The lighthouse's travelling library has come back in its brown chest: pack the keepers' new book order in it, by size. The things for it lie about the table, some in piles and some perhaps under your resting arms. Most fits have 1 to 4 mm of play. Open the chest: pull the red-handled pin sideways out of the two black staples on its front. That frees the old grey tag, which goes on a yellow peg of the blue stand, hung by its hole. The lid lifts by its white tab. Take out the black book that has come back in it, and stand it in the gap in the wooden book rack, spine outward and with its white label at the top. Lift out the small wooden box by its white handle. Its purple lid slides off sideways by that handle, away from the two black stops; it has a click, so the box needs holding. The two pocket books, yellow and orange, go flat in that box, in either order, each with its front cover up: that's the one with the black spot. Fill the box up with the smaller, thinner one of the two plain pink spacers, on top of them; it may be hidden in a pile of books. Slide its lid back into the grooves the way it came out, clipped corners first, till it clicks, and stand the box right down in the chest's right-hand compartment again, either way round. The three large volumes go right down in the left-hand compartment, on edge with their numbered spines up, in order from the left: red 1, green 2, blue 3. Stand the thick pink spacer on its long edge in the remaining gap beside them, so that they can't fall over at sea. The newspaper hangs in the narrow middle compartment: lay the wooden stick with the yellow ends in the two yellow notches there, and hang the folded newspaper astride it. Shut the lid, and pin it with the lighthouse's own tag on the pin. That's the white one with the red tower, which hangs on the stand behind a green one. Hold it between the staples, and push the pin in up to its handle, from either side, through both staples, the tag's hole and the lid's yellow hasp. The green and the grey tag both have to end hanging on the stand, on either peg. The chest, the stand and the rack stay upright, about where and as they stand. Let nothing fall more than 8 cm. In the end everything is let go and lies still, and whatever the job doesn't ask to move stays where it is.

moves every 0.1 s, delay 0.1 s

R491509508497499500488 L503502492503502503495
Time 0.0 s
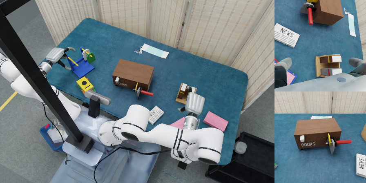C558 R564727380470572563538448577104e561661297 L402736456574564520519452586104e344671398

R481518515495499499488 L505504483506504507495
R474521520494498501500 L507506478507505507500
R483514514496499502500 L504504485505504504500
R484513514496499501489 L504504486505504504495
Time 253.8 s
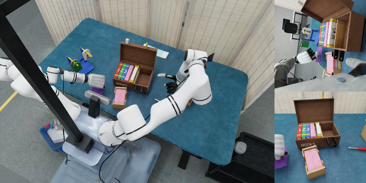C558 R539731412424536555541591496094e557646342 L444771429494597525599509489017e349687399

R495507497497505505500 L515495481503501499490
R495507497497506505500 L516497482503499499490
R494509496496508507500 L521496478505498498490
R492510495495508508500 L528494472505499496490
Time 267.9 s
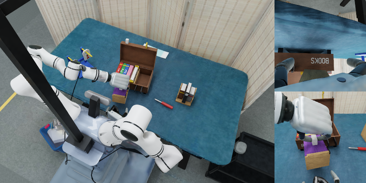C558 R474772390507550586400500508097e533715300 L482743414499598518598505480017e379683423

L520468515502502499490
L513480509
L515483512502502499490
L519481516502502499490
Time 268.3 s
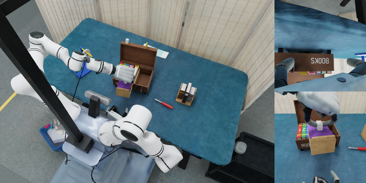C558 R474772390507550586400500508097e533715300 L488735417499598519597505477017e386669428

L525475521504502498490
L526485522505502498490e520478503
L527496525506502497490e520490502
L524502527506502498490
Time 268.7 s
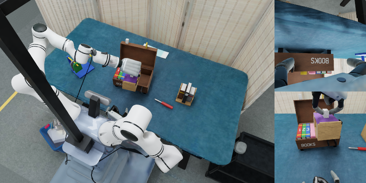C558 R474772390507550586400500508097e533715300 L499729426503597525597503475017e393663429

L522510525506502497490
L520518522506502496490
L516522520505501497490
L510514514504500498490
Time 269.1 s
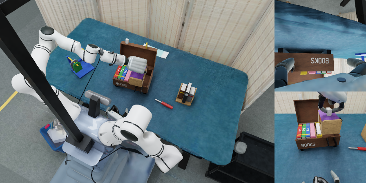C558 R474772390507550586400500508097e533715300 L507735436508594533596502472017e398668429

L509511510503500498490
L509511510503500498490
L508510512503500498490
L507507509
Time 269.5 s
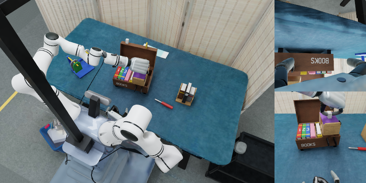C558 R474772390507550586400500508097e533715300 L510740440510592537596501472017e400675428

L506505507502500499490
L505504506
L505504505502500499490
L505503505
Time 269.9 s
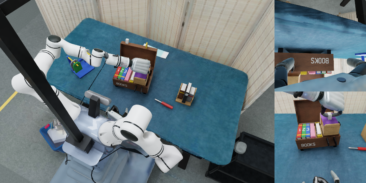C558 R474772390507550586400500508097e533715300 L512742442510591539596501472017e402679428

L504503505501500498490
L504503506
L502502504
L501499502
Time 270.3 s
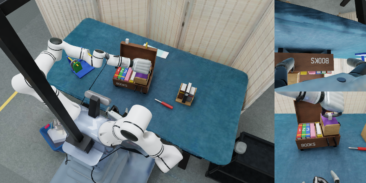C558 R474772390507550586400500508097e533715300 L513744444511591540596500472017e402681427

L501498500
L501498501
L501498501
L501498501
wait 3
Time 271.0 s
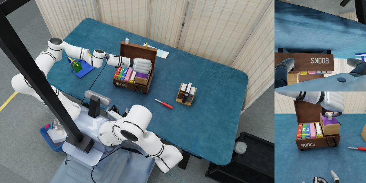C558 R474772390507550586400500508097e533715300 L513744444512591540596500472017e402681427

hold
L500499500502502500490
L500498500502503499490
L499502500
L498506502
L499509501
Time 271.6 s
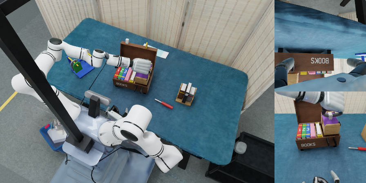C558 R474772390507550586400500508097e533715300 L513744444514590541595499470017e402682427

L500508499
L500505497
L501503495
L501501495
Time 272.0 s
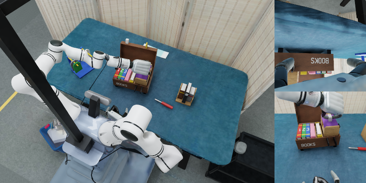C558 R474772390507550586400500508097e533715300 L514746443514590541595499470017e402683426

L501502499498500501490
L501504503495500501490
L501505503495500502490
L501504504495500502490
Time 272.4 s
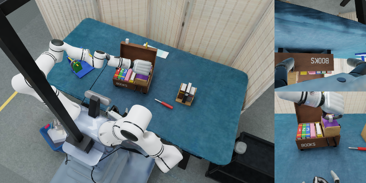C558 R474772390507550586400500508097e533715300 L514748443512592536595499470017e404682426

L501505502497501501490
L500506501
L499507500
L499508499
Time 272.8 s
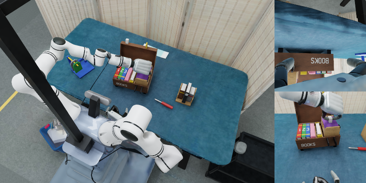C558 R474772390507550586400500508097e533715300 L515749444512593534595499470017e406681427

L499508500
L499509500
L499507500
L499506500
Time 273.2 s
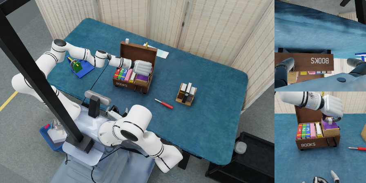C558 R474772390507550586400500508097e533715300 L514752444512593534595499470017e406683426

L499507500
L499506500
L499506500
L500507500
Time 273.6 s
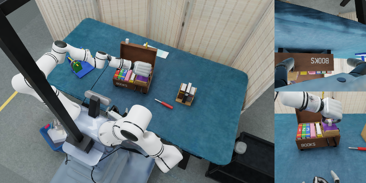C558 R474772390507550586400500508097e533715300 L514754444512593534595499469017e407685425

L499506500
L499506500
L499507500
L499506499
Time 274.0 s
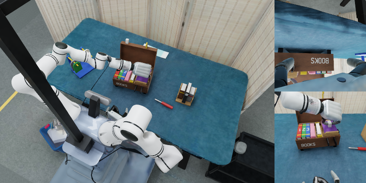C558 R474772390507550586400500508097e533715300 L514757444512593534595499469017e407686425

L500506500
L500507500
L499506500
L499505499
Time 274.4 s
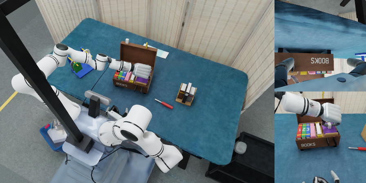C558 R474772390507550586400500508097e533715300 L514759444512593534595499470017e407688424

L499506500
L499506500
L500506500
L500507500
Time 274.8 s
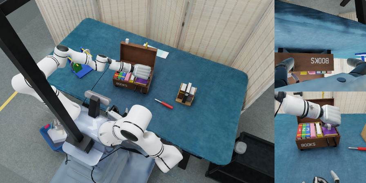C558 R474772390507550586400500508097e533715300 L514761444512593534595499470017e408690423

L499506500
L499503499
hold
hold
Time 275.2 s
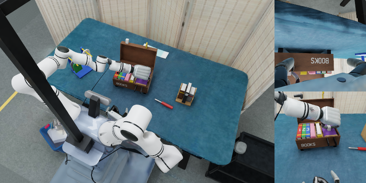C558 R474772390507550586400500508097e533715300 L514762444512593534595499470017e408691422

hold
L500501499500500500519
L500501499500500500519
L500501500500500500514
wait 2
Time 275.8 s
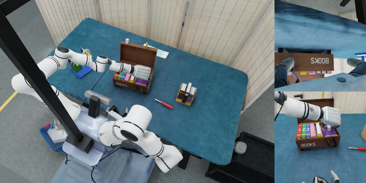C558 R474772390507550586400500508097e533715300 L514762444512593534595499469023e408691423

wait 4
L500488500
L500475500
L489467505504501503500
L477468509507503506500
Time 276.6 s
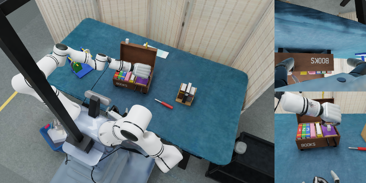C558 R474772390507550586400500508097e533715300 L512755444511593535595501469023e404684425

L466470517509503506507
L461471520510503505507
L462469524509501502507
L465466526508500500505
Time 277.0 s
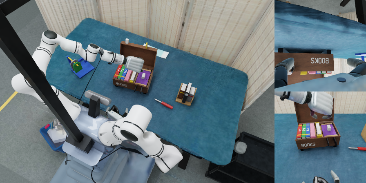C558 R474772390507550586400500508097e533715300 L498743452506588546593511466028e395669429

L473465531506499497506
L480465536505499495506
L486467543504498494507
L490469547503498493506
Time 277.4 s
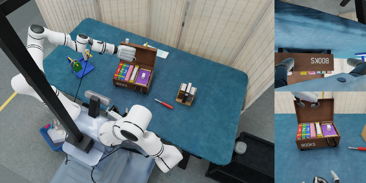C558 R474772390507550586400500508097e533715300 L489730466511584553595508468032e386663429

L494477536502498494506e496504499
L496485523501499497505e497505499
L499490514501500498500
L500491511
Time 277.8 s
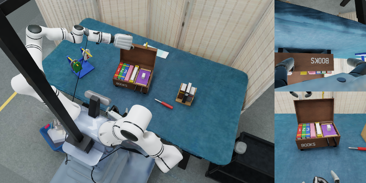C558 R474772390507550586400500508098e533715300 L487723478514583554595503470035e384663428

L501493508500500498500
L501494507
L501495506501500498500
L501495505
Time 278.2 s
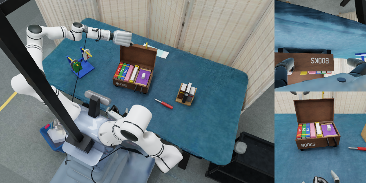C558 R474772390507550586400500508098e533715300 L487721481515582555596502471035e385663428

L501495505
L500495506
L501496503
L501498500
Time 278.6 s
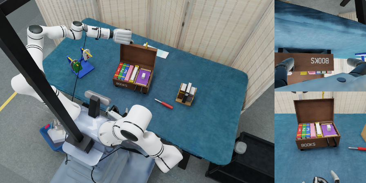C558 R474772390507550586400500508098e533715300 L487720483516582555596501471035e385663429

hold
hold
hold
hold
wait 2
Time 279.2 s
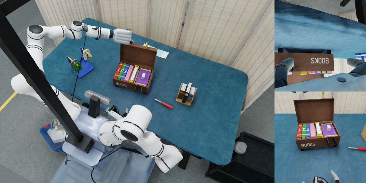C558 R474772390507550586400500508098e533715300 L487719483516582555596501471035e386664429

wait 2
L501504503
L501508506500500499500
L501510505
L501506502
L501504503
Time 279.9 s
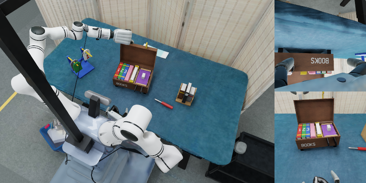C558 R474772390507550586400500508098e533715300 L487722485517582555596500471035e387666429

L501505504
L502507503
L502505501
L501504501
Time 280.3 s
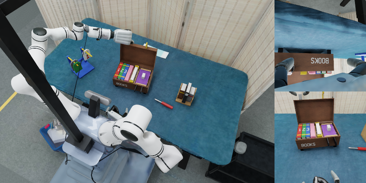C558 R474772390507550586400500508098e533715300 L488724486517582555596500471035e389667429

L501504502
L501503501500500500462
L501502500500500500462
L501501499500500500490
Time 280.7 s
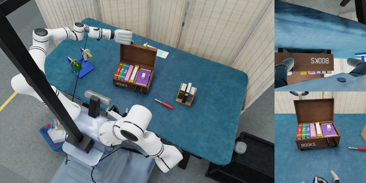C558 R474772390507550586400500508098e533715300 L488724487517582555596500471017e389668429

L501501499500500500489
L501501499500500500489
L500501499
L500501499
L501501499
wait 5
L499499494
L497497488
L495495479
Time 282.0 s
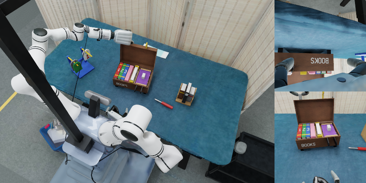C558 R474772390507550586400500508098e533715300 L487724485516581556596500472018e386667428

L493493472
L491495467
L490497464
L494499476
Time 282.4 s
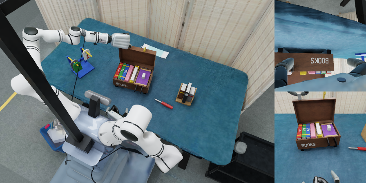C558 R474772390507550586400500508098e533715300 L484722473516581556596501471018e378665426

L494502476
L492504469
L494503476
L494506477
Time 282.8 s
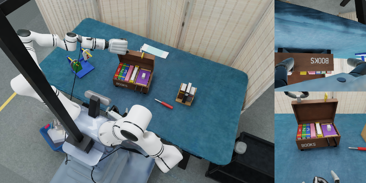C558 R474772390507550586400500508098e533715300 L481723464516581556596500471018e371667424

L492510470
L494508477
L495511478
L493515473
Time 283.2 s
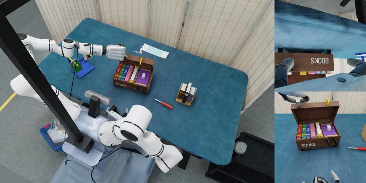C558 R474772390507550586400500508098e533715300 L478726456516581557596501471019e366671421

L495512479
L495516479
L493521475
L495517480
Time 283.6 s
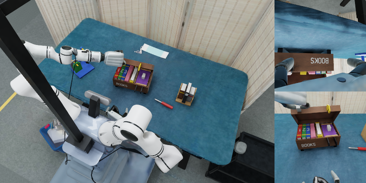C558 R474772390507550586400500508098e533715300 L476731447517580557596501471019e363677417

L495520482
L494526479
L495521483
L495522486
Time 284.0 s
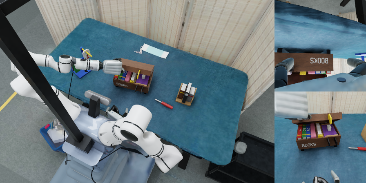C558 R474772390507550586400500508098e533715300 L474739440517581556596500471019e360686411

L495528485
L495524488
L496521492
L497522493
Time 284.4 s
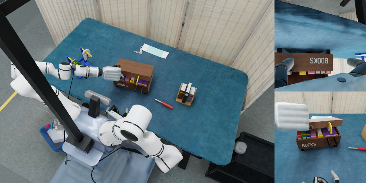C558 R474772390507550586400500508098e533715300 L473746436518581556596500470019e359693406

L496524492
L497516496
L497514498
L498514498
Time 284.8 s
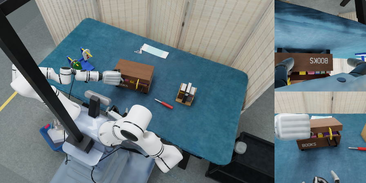C558 R474772390507550586400500508098e533715300 L472753434518581556596500471019e359698402

L498514499
L498511500
L498510500
L498507500
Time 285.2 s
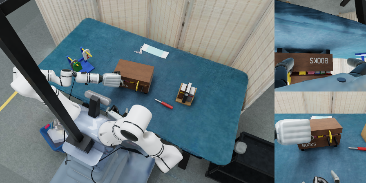C558 R474772390507550586400500508098e533715300 L472757433517582555596500471019e360701400

L498507501
L498509501
L498508501
L498505501
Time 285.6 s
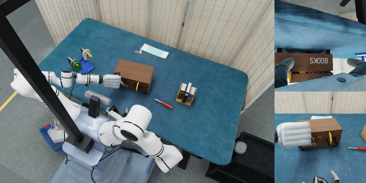C558 R474772390507550586400500508098e533715300 L472759432517582555596500471019e360702399

L498503502
L498503502
L498503502
L498502502
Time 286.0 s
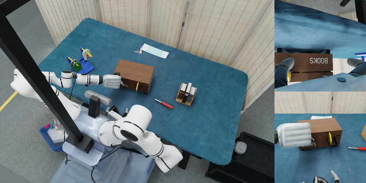C558 R474772390507550586400500508098e533715300 L472759432517582555596499471019e360702399

L499501501
L499501501
L499501502
L499501502
L499501501
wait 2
R506493501507498498500 L499501501500500500530
R511486501515496495500 L499501501500500500530
R514485502517496495500 L499500501500500500518
R513485502517496495500 L502497497500501499505
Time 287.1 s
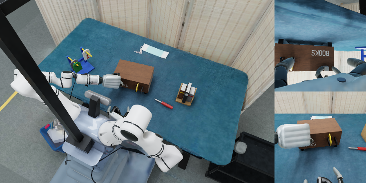C558 R478768390506534594400505505098e533715301 L471761434516582555596501472035e360702399

R513484503517495495500 L499485491499500499500
R511484503516495495500 L495473486
R508486503515496495500 L487473499495496498509
R504489502513496496500 L480480515492492498509
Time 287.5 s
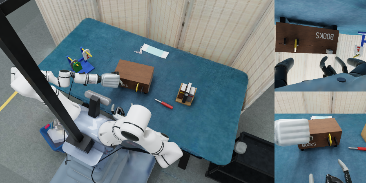C558 R482762391502511599401513501098e534716305 L469752431516584552596497474038e356698399

R503491503511497497500 L479482523492491498506
R502490504512497496500 L480485522491491497509
R501488504514496495500 L478487524490490497508
R500491503510497496500 L483492518493493498505
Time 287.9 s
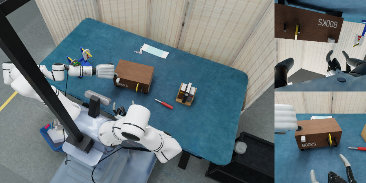C558 R484757392497492600402520499098e533717311 L460747441512590542599492489045e351690400

R499491503510497496500 L482493519492492498507
R498489503514496494500 L478493521489489497507
R498492503509497496500 L483494518493492498505
R497492504509497496500 L483495517493492498506
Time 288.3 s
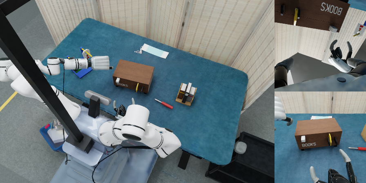C558 R483754393492478597404526498098e534717316 L452744449510594532599489503049e348684400

R496489504514496494500e502499521 L479494520489489497506
R497493504510497497500e502498518 L483496517493492498505
R496493503509497497500 L484496517493493498506
R494489504513496494500 L480495520489490496506
